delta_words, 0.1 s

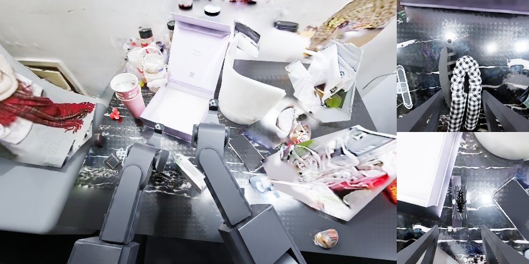R 38 508 268, 5 90 43, 99 0 -12, 55. L -152 577 228, -9 94 34, 96 17 -23, 52. Base. Camera 614, 0 87 50, 100 0 0

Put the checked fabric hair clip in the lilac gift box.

R right 0 L left 1 down 10 away 3 tipaway 0 close 1 B500500500
